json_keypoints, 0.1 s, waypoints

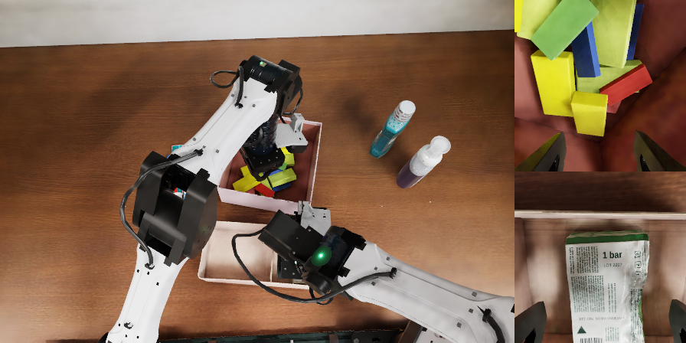R 171 -75 55, 17 -2 -99, -9 -100 1, 75. L 358 16 78, -20 7 -98, -92 -37 16, 44. Camera 65 22 794, 37 -1 -93, -4 -100 -1
{"right": {"points": [151.3, -71.8, 172.9, 175.6, -27.4, 54.2, 167.2, -122.2, 55.1]}, "left": {"points": [381.9, 7.1, 195.5, 328.2, 3.9, 83.5, 387.0, 27.4, 73.0]}}

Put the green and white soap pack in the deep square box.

{"right": {"points": [150.3, -75.5, 167.0, 173.4, -32.1, 47.8, 165.9, -126.0, 49.4]}, "left": {"points": [383.8, 10.5, 164.7, 328.3, 14.6, 53.8, 387.2, 34.3, 43.0]}}
